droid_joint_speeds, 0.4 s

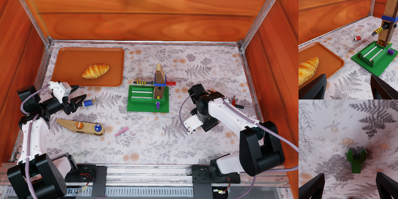R joints 22 82 47 -53 15 -102, 228 -270 60, 12 -23 -97, 85 53 -2, 65. L joints 25 60 33 -12 68 39, 287 268 211, 66 -71 -24, -74 -67 -1, 51. Camera -146 5 957, 48 -2 -88, 0 -100 3

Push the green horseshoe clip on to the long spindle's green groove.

[-0.08, 0.08, -0.14, 0.26, -0.02, -0.09, 0.27, 0.00, 0.00, 0.00, 0.00, 0.00, 0.00, 0.43]
